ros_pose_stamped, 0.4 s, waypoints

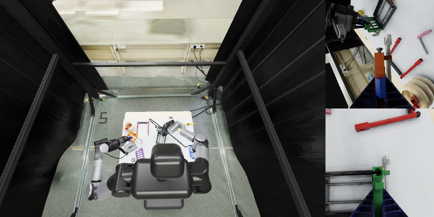R 399 -1 70, 10 48 -87, 98 -20 0, 12. L 297 272 244, 38 -67 -63, -32 55 -77, 12. Camera 40 -1 1440, 42 -1 -91, -2 -100 1
right_pose: {position: {x: 0.3988, y: -0.0009, z: 0.0696}, orientation: {x: -0.748, y: -0.613, z: -0.198, w: 0.160}}
right_gripper: {position: 0.0118}
left_pose: {position: {x: 0.2966, y: 0.2721, z: 0.2437}, orientation: {x: -0.234, y: 0.873, z: -0.415, w: 0.107}}
left_gripper: {position: 0.0119}

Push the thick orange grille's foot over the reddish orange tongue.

right_pose: {position: {x: 0.3989, y: -0.0011, z: 0.0696}, orientation: {x: -0.748, y: -0.613, z: -0.198, w: 0.160}}
right_gripper: {position: 0.0000}
left_pose: {position: {x: 0.2969, y: 0.2633, z: 0.2430}, orientation: {x: -0.192, y: 0.884, z: -0.409, w: 0.117}}
left_gripper: {position: 0.0000}
